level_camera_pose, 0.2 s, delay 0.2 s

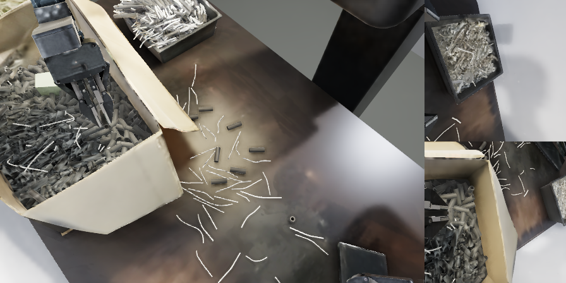R -187 474 294, 24 81 -53, -91 0 -41, 9. L 177 478 -50, -73 58 -36, -43 2 90, 107. Camera 620, 0 89 46, 100 0 0
R453618324524581447409500459009 L544619237427558464457502590107

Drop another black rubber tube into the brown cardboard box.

R454616323524582447409500459044
